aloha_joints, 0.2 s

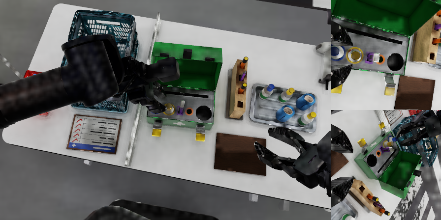R joints 37 -48 -19 -136 -28 36 34, 345 -232 222, 51 60 -62, 76 -65 0, 44. L joints -59 39 -73 -104 31 61 -33, 443 59 140, 8 -41 -91, -98 -21 0, 33. Camera 149 3 913, 33 5 -94, 15 -99 0
[-1.030, 0.672, -1.280, -1.820, 0.548, 1.070, -0.580, 0.33, 0.641, -0.844, -0.333, -2.379, -0.494, 0.623, 0.590, 0.44]

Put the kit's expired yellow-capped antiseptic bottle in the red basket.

[-1.036, 0.658, -1.270, -1.828, 0.555, 1.089, -0.574, 0.34, 0.641, -0.844, -0.333, -2.379, -0.494, 0.623, 0.590, 0.45]
